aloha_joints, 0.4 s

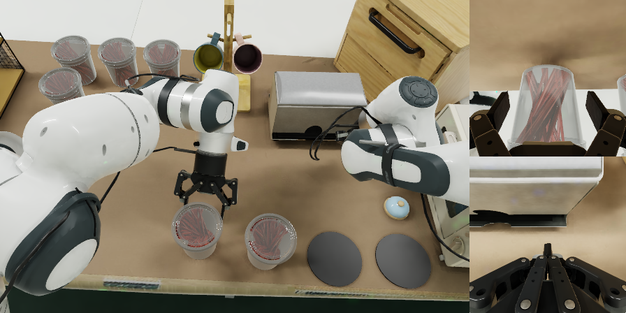R joints 24 -1 -18 -141 -4 156 8, 547 -320 70, 30 1 -95, 4 -100 0, 0. L joints -47 24 11 -103 -22 84 -19, 328 65 50, -70 10 -71, -12 -99 -2, 88. Camera 2 6 857, 53 -1 -85, 3 -100 4
[-0.824, 0.426, 0.195, -1.802, -0.377, 1.468, -0.338, 1.00, 0.419, -0.026, -0.320, -2.454, -0.062, 2.720, 0.137, 0.00]

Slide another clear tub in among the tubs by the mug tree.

[-0.843, 0.390, 0.180, -1.949, -0.402, 1.579, -0.307, 1.00, 0.419, -0.026, -0.320, -2.454, -0.062, 2.720, 0.137, 0.00]
